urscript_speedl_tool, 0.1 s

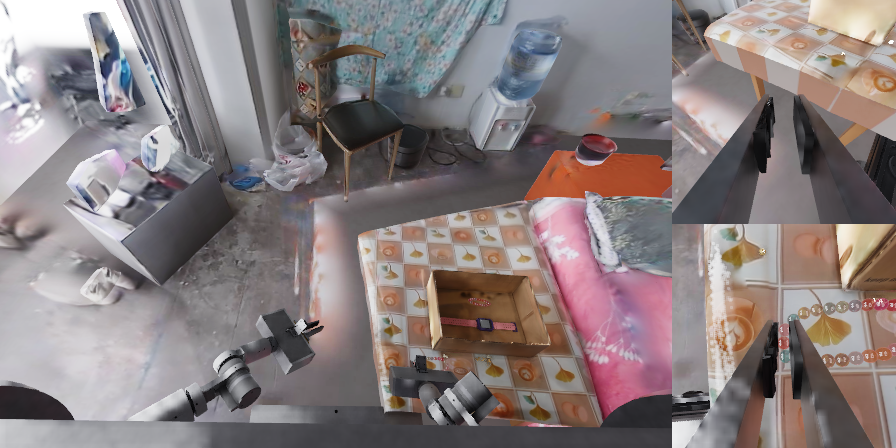R 231 988 281, 6 82 57, 100 -1 -9, 8. L -56 945 381, 67 54 51, 60 0 -80, 14. Base. Camera 1046, 0 77 64, 100 0 0

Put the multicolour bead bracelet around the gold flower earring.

speedl(in_tool([0.118, -0.200, 0.083, 0.03, -0.03, 0.01]), a=5) # right
rq_move(255) # right
speedl(in_tool([0.000, 0.000, 0.000, 0.00, 0.00, 0.00]), a=5) # left
rq_move(217) # left
set_base([0.000, 0.000, 0.00])
